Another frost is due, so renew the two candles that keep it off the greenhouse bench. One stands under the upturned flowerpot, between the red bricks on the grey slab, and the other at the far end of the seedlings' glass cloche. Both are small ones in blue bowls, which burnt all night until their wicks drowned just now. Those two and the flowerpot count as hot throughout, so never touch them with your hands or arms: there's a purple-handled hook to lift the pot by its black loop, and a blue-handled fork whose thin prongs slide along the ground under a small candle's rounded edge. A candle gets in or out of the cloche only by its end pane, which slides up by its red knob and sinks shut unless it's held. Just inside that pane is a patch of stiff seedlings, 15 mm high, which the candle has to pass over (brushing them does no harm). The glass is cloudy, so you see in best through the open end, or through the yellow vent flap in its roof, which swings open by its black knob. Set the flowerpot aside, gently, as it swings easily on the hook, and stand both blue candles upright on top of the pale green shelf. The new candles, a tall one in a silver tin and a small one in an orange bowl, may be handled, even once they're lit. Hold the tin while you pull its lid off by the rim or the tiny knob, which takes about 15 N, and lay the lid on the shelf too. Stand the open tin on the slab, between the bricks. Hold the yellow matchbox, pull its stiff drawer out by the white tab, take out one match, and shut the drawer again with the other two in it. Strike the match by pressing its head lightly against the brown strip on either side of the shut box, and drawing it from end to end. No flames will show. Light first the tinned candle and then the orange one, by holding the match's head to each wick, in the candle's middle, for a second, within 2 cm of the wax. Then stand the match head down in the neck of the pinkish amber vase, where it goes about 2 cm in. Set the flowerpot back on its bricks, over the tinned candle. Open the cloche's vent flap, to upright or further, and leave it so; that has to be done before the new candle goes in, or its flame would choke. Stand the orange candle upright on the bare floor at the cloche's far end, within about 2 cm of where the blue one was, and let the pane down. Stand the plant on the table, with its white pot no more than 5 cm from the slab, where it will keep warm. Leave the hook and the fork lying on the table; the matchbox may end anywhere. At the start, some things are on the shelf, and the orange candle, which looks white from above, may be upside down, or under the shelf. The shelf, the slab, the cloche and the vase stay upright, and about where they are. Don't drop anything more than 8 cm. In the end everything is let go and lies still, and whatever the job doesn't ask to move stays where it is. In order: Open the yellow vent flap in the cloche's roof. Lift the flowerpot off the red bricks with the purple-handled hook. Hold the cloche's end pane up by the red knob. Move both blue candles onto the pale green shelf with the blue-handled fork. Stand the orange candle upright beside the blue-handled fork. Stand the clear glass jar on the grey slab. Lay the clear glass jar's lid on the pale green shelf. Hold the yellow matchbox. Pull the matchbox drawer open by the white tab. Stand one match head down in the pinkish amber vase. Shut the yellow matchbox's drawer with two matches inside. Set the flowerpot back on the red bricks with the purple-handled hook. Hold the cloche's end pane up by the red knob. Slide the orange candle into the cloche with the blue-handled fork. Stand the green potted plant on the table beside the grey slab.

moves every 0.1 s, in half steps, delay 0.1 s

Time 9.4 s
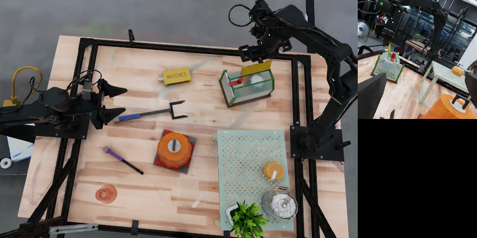C576 R575724362501600500403501474033 L457696312599492511507458410080

hold
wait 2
R500488500
R502476499
R502468499
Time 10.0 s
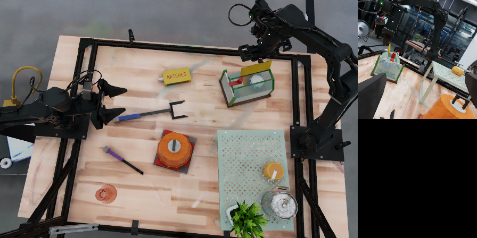C576 R574723362500600500403500474034 L457696312599492511507458410080

R500472500
R496472498504500502500
R492472494507498502500
R491472489508498504500
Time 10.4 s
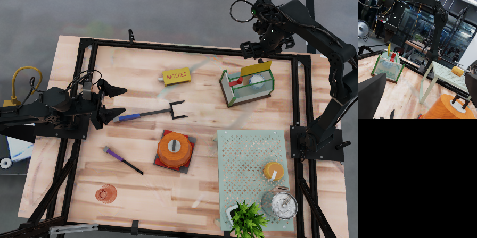C576 R574716361500600502404500473034 L457696312599492511507458410080

R492472491508498504500
R494476492507498502500
R490484488511498504500
R488488482515496506500
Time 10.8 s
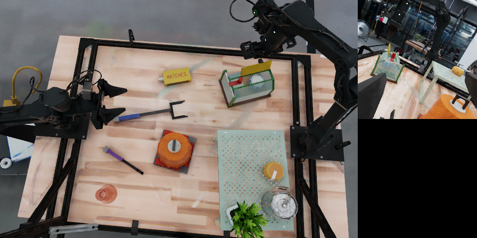C576 R572712359497600508404500471034 L457696312599492511507458410080

R485490479518496506500
R484488477518496506500
R490492485511498504500
R490498485511498504500
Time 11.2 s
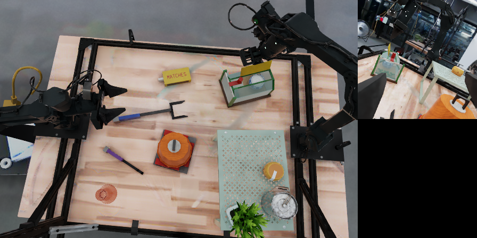C576 R569710355493598518405499469034 L457696312599492511507458410080

R489500480515496506500
R485500476519496508500
R485498479519496508500
R487502477518496506500
